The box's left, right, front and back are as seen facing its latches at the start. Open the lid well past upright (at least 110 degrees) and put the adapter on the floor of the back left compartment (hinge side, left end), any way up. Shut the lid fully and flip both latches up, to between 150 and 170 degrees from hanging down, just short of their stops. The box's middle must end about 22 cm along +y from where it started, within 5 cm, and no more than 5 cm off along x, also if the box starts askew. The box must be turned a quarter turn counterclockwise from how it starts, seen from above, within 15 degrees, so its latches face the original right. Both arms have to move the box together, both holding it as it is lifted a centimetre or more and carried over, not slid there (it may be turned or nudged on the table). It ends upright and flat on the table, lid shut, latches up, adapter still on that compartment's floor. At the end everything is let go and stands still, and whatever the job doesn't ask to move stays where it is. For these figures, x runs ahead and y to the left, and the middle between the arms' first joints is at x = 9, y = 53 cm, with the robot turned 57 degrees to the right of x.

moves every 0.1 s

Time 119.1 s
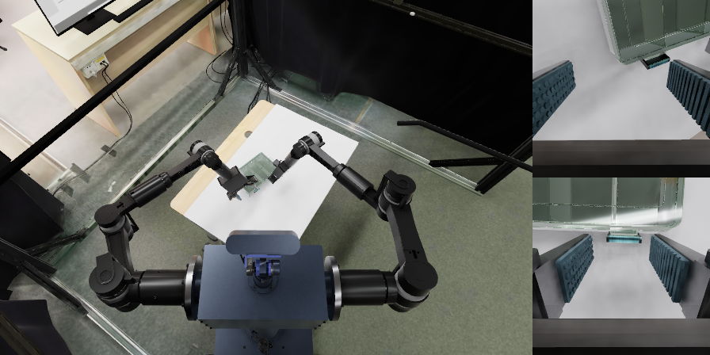C560 R511832442478595522571500571049 L480827418533594511582466547076

hold
hold
R502501501504497504527 L504500500499501502500
R503503502507495508527 L507501501498501503500
R507504503505496508519 L508501500498500502500
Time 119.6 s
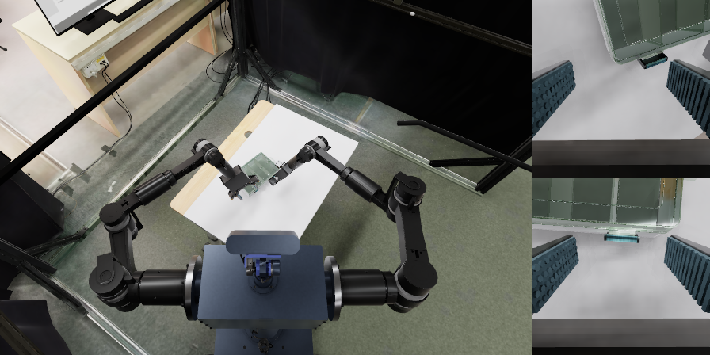C560 R512833443470592526567501574073 L482827418530595509583469547076

R506503503505496507505 L507500500498500501500
R505503502505496507500 L506500501498501501500
R505503502505496506500 L506501501498501502500
R504502502504497505500 L506500500
R503502501504497505500 L506500499499500501500
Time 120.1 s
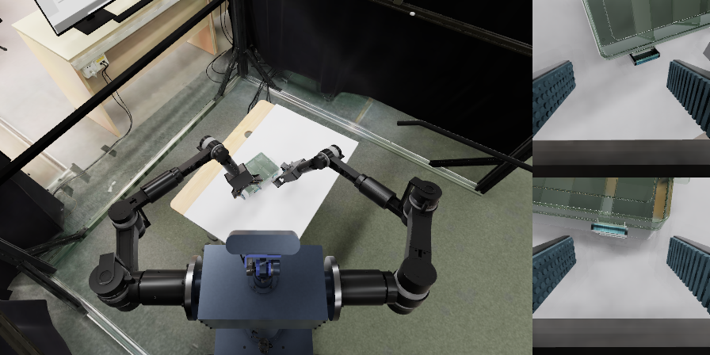C560 R513834444458585532561501579075 L485827419528596505584473548076

R503502501504497505500 L504500500499500501500
R504502502503497504500 L504501500499500501500
R503502502502498504500 L504501501499500501500
R502502501502498504500 L504500500499500501500
R501501500502498503500 L503500500499500501500
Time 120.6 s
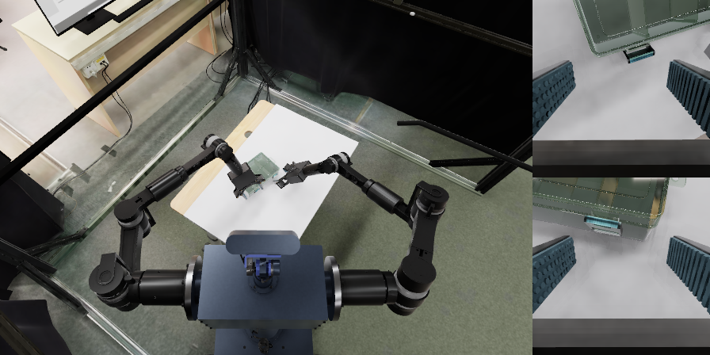C560 R515834445450579534556501583075 L487828419526596504584476548076

R501501500502499502500 L502500500
R502501501502499502500 L503500500499501501500
R502501501502499503500 L503500500
R501501501501499503500 L503500500
R501501500501498502500 L502500500
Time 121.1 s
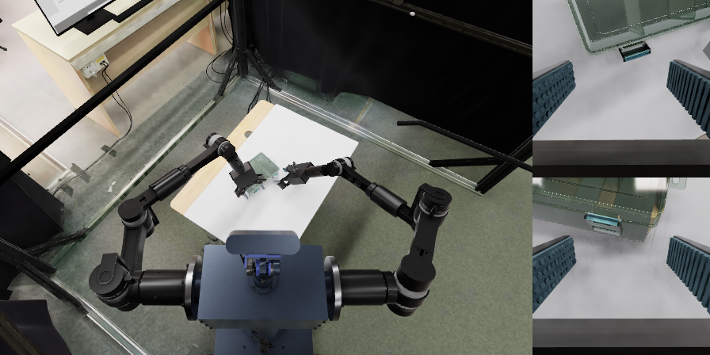C560 R515834445445576535554500584075 L488828419525597502585477548076

R501500500502498503500 L502500500499500501500
R502501501502499503500 L502500500
R502502500501499503500 L503500500
R501501500502499503500 L503500501499500501500
R501501501502499502500 L503500500
